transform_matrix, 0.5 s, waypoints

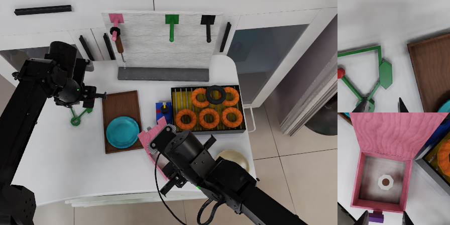R 297 -13 112, 37 26 -89, 71 -70 8, 33. L 474 262 67, 20 -2 -98, -9 -100 0, 32. Camera 158 12 761, 38 0 -93, 1 -100 0
right matrix: 0.604 0.709 0.365 0.297 0.664 -0.700 0.262 -0.013 0.441 0.084 -0.893 0.112; gripper: 0.033
left matrix: 0.975 -0.092 0.202 0.474 -0.090 -0.996 -0.019 0.262 0.203 0.000 -0.979 0.067; gripper: 0.032

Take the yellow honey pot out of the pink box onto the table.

right matrix: 0.719 0.590 0.367 0.297 0.523 -0.808 0.273 -0.008 0.458 -0.004 -0.889 0.089; gripper: 0.034
left matrix: 0.975 -0.092 0.203 0.474 -0.090 -0.996 -0.019 0.262 0.204 0.000 -0.979 0.067; gripper: 0.031
